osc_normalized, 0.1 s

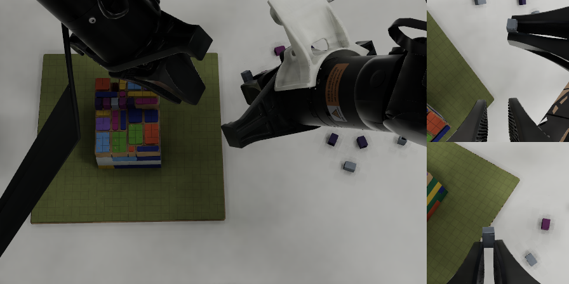R 299 -68 86, 45 44 -78, 57 -81 -13, 6. L 287 4 114, -23 -59 -77, -41 -66 63, 14. Camera -22 14 680, 41 -6 -91, -4 -100 4

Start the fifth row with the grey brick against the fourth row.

[-0.031, 0.039, 0.012, 0.004, -0.070, 0.123, 0.98, -0.003, 0.002, -0.001, 0.000, 0.000, 0.000, 0.73]
